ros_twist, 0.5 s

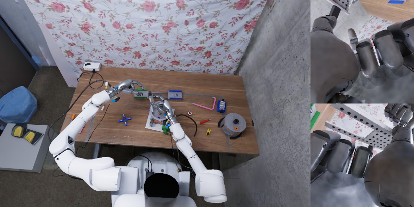R 528 53 254, 20 98 5, -95 19 23, 47, tips -62 -136 230, -61 -196 232, -21 -142 134, -1 -145 130, 17 -145 120. L 559 123 315, -26 -87 -42, 96 -20 -18, 27, tips -76 149 215, -76 187 216, -35 150 115, -15 151 116, 7 157 113. Camera -93 26 1264, 51 0 -86, 5 -100 2

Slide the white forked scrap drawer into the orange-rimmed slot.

right_twist: {linear: {x: 0.000, y: 0.000, z: 0.000}, angular: {x: 0.00, y: 0.00, z: 0.00}}
right_gripper: {position: 0.000}
right_thumb: {thumb_x: 0.000, thumb_y: 0.000, thumb_z: 0.000}
right_index: {index_x: 0.000, index_y: 0.000, index_z: 0.000}
right_middle: {middle_x: 0.000, middle_y: 0.000, middle_z: 0.000}
right_ring: {ring_x: 0.000, ring_y: 0.000, ring_z: 0.000}
right_little: {little_x: 0.000, little_y: 0.000, little_z: 0.000}
left_twist: {linear: {x: 0.001, y: -0.011, z: 0.018}, angular: {x: -0.20, y: 0.13, z: 0.10}}
left_gripper: {position: 0.026}
left_thumb: {thumb_x: 0.000, thumb_y: 0.000, thumb_z: 0.000}
left_index: {index_x: 0.000, index_y: 0.000, index_z: 0.000}
left_middle: {middle_x: 0.000, middle_y: 0.000, middle_z: 0.000}
left_ring: {ring_x: 0.000, ring_y: 0.000, ring_z: 0.000}
left_little: {little_x: 0.000, little_y: 0.000, little_z: 0.000}
